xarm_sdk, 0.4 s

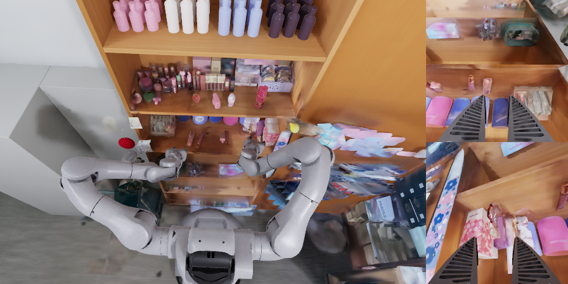R 600 -237 135, 72 -29 -63, 38 93 0, 68. L 527 194 123, 71 0 -70, 0 100 0, 44. Camera -119 4 1270, 52 1 -85, 4 -100 2
right.set_servo_cartesian([600.0, -236.7, 134.6, -179.9, 51.0, 157.9])
right.set_gripper_position(481)
left.set_servo_cartesian([526.8, 193.6, 123.1, 179.7, 45.2, 179.8])
left.set_gripper_position(308)

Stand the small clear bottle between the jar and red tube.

right.set_servo_cartesian([600.1, -235.1, 127.9, -179.9, 51.2, 158.0])
right.set_gripper_position(483)
left.set_servo_cartesian([526.9, 193.7, 123.1, 179.8, 45.2, 179.8])
left.set_gripper_position(316)
